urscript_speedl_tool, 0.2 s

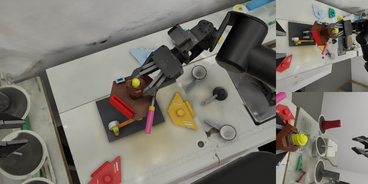R -1 588 228, -78 32 -54, -58 -4 82, 33. L -229 465 87, 68 70 22, 31 0 -95, 32. Camera 799, 0 94 35, 100 0 0

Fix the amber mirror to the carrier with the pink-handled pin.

speedl(in_tool([-0.009, 0.000, 0.003, 0.00, 0.00, 0.00]), a=5) # right
rq_move(255) # right
speedl(in_tool([0.000, 0.000, 0.000, 0.00, 0.00, 0.00]), a=5) # left
rq_move(175) # left
